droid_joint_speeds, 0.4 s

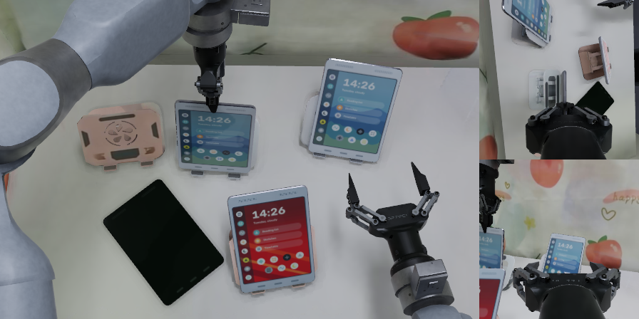R joints -105 72 31 128 12 -14 -1, 422 -212 179, 95 16 -26, 17 -98 2, 102. L joints -33 -78 93 -56 -41 33 84, 520 59 200, -28 -2 -96, -96 7 27, 7. Camera 94 18 1256, 30 0 -95, 0 -100 0

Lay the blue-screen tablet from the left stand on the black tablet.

[0.00, 0.00, 0.00, 0.00, 0.00, 0.00, 0.00, 0.00, -0.26, 0.44, 0.20, -0.54, -0.44, 0.33, -0.39, 1.00]
